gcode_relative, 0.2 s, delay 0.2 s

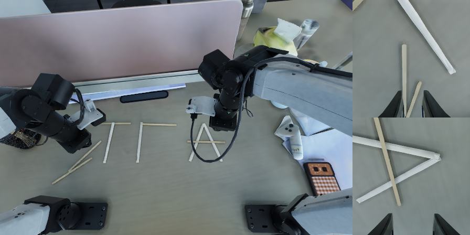R 263 -129 103, 0 0 -100, 98 -18 0, 35. L 207 290 81, 3 -1 -100, -60 -80 -1, 19. Camera 60 -3 554, 44 1 -90, 1 -100 -1

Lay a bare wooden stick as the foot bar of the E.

T1 G91 G1 X-5.0 Y-28.2 Z4.5 A-0.1 B-0.2 C-1.7 S39.8
T2 G91 G1 X-7.4 Y3.5 Z-1.1 A0.3 B0.2 C-3.5 S14.8
